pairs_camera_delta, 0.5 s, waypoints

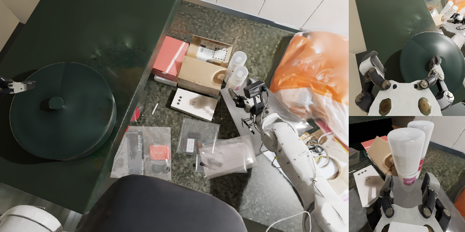R 249 -118 958, -45 -77 46, 89 -44 13, 77. L -398 -120 631, 51 -44 74, 80 57 -20, 120. Camera 987, 0 -29 -96

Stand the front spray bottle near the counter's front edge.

R: position x=-9 y=-13 z=+8 rotation rx=-0.1 ry=+0.0 rz=+0.0 grip=-1
